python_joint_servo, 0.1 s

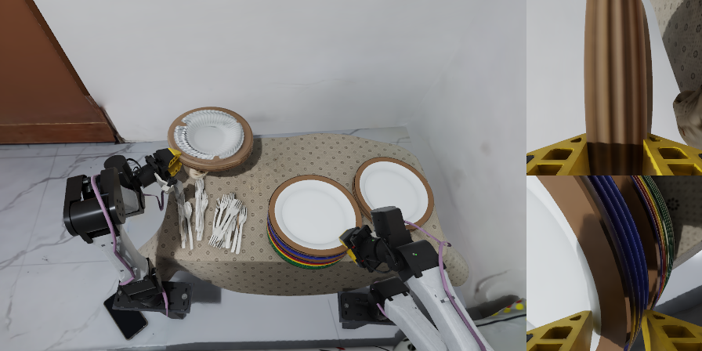R joints 20 35 31 -57 -14 70, 140 -216 115, 35 39 -86, -63 -58 -52, 32. L joints 20 104 30 63 66 99, 381 288 138, 69 -72 -8, -7 4 -100, 29. Camera -159 19 965, 51 1 -86, 5 -100 2
right.servo_j([0.344, 0.615, 0.533, -0.998, -0.253, 1.216])
right.gripper.move(0.032)
left.servo_j([0.344, 1.819, 0.529, 1.094, 1.145, 1.731])
left.gripper.move(0.029)

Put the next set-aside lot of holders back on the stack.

right.servo_j([0.353, 0.612, 0.472, -0.968, -0.262, 1.223])
right.gripper.move(0.000)
left.gripper.move(0.000)
